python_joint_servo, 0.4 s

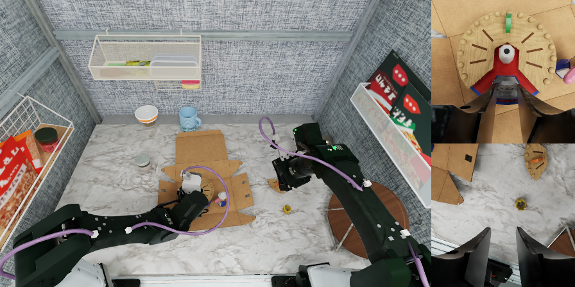R joints 7 77 73 -63 -7 -17, 272 -262 191, 38 18 -91, 42 -91 0, 32. L joints -57 92 40 8 -38 -31, 278 46 68, 83 -15 -53, -17 -99 2, 25. Camera -76 -17 806, 65 -2 -76, -2 -100 1
right.servo_j([0.116, 1.342, 1.278, -1.099, -0.130, -0.297])
right.gripper.move(0.032)
left.servo_j([-1.002, 1.599, 0.702, 0.146, -0.657, -0.534])
left.gripper.move(0.025)

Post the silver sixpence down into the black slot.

right.gripper.move(0.031)
left.servo_j([-0.998, 1.628, 0.686, 0.189, -0.641, -0.518])
left.gripper.move(0.000)
